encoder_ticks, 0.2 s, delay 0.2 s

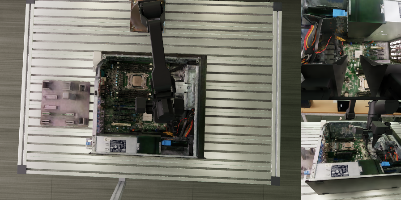R joints 4 111 99 -54 7 7, 467 11 165, 43 -9 -90, -9 -99 6, 30. Camera 467 -20 1399, -5 0 -100, 6 100 0
2094,3306,3180,1439,2131,2125,30

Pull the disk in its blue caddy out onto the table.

2196,3444,3400,1540,2192,2206,30
